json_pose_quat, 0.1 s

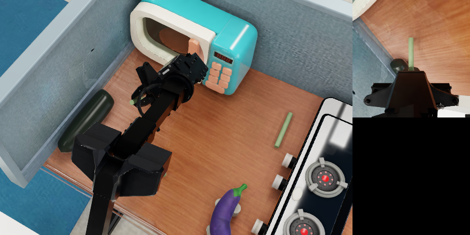R 364 140 73, -20 55 -81, -51 -77 -39, 9. Camera -11 -160 857, 42 25 -87, 51 -86 0
{"arm": {"position": [0.364, 0.140, 0.073], "rotation": [0.255, -0.924, 0.229, 0.169], "gripper": 0.009}}

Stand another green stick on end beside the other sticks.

{"arm": {"position": [0.360, 0.121, 0.079], "rotation": [0.266, -0.898, 0.270, 0.226], "gripper": 0.004}}
